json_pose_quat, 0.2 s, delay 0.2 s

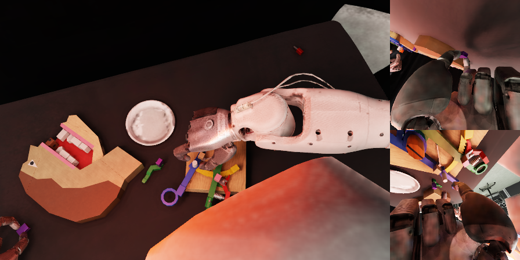R 367 -10 111, -9 25 -96, -74 -67 -11, 26, tips -52 -75 197, -49 -109 197, -28 -77 96, -8 -81 89, 9 -88 81. L 380 426 40, 30 -40 -87, 87 49 8, 12, tips -49 82 191, -48 104 192, -29 79 95, -10 81 92, 9 87 82. Camera 186 62 801, 34 -14 -93, -37 -93 0
{"right": {"position": [0.367, -0.010, 0.111], "rotation": [0.098, -0.908, 0.395, 0.093], "gripper": 0.026, "thumb": [-0.052, -0.075, 0.197], "index": [-0.049, -0.109, 0.197], "middle": [-0.028, -0.077, 0.096], "ring": [-0.008, -0.081, 0.089], "little": [0.009, -0.088, 0.081]}, "left": {"position": [0.380, 0.426, 0.040], "rotation": [0.239, 0.498, 0.828, -0.098], "gripper": 0.012, "thumb": [-0.049, 0.082, 0.191], "index": [-0.048, 0.104, 0.192], "middle": [-0.029, 0.079, 0.095], "ring": [-0.010, 0.081, 0.092], "little": [0.009, 0.087, 0.082]}}

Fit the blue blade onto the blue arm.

{"right": {"position": [0.311, -0.103, 0.101], "rotation": [0.131, -0.936, 0.319, 0.073], "gripper": 0.028, "index": [-0.049, -0.108, 0.197]}, "left": {"rotation": [0.240, 0.498, 0.828, -0.098], "gripper": 0.000}}
